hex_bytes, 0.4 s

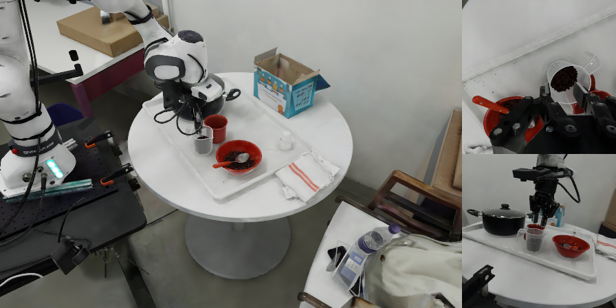R -116 719 901, -2 100 8, -17 -8 98, 37. Camera 855, 0 69 73, 100 0 0

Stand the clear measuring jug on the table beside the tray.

79B7DC86D7F67FD81E8BD
